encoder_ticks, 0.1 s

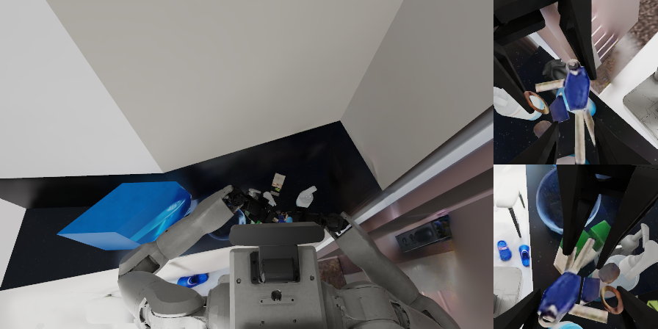R joints 24 -49 9 133 -2 -13 50, 321 -108 210, 21 81 -55, 96 -7 27, 61. L joints 21 38 -49 -120 -6 9 69, 333 -61 210, -24 -73 -64, -78 53 -32, 30. Camera 46 57 1301, 44 -1 -90, -3 -100 0
2317,1486,2149,3558,2029,1901,2613,61,2283,2478,1486,688,1978,2156,2830,30

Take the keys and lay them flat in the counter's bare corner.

2317,1486,2147,3558,2029,1903,2611,21,2283,2478,1486,688,1978,2156,2831,37
